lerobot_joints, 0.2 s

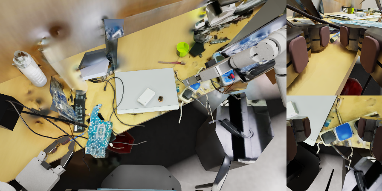R joints -25 57 56 -86 68 105 4, 597 -253 169, 24 29 -93, 51 -85 -14, 101. L joints 133 52 84 86 15 54 138, 314 342 19, 83 -56 -8, -56 -83 0, 30. Camera 73 -18 1241, 37 1 -93, 2 -100 0
{"right_j1.pos": -25.4, "right_j2.pos": 56.6, "right_j3.pos": 56.0, "right_j4.pos": -86.4, "right_j5.pos": 68.1, "right_j6.pos": 105.2, "right_j7.pos": 3.8, "right_grip.pos": 100, "left_j1.pos": 132.8, "left_j2.pos": 51.5, "left_j3.pos": 83.9, "left_j4.pos": 86.4, "left_j5.pos": 14.6, "left_j6.pos": 54.0, "left_j7.pos": 138.4, "left_grip.pos": 29}

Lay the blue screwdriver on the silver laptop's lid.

{"right_j1.pos": -25.4, "right_j2.pos": 56.6, "right_j3.pos": 56.0, "right_j4.pos": -86.4, "right_j5.pos": 68.1, "right_j6.pos": 105.2, "right_j7.pos": 3.8, "right_grip.pos": 100, "left_j1.pos": 132.6, "left_j2.pos": 51.5, "left_j3.pos": 84.1, "left_j4.pos": 86.6, "left_j5.pos": 14.7, "left_j6.pos": 53.5, "left_j7.pos": 138.2, "left_grip.pos": 28}
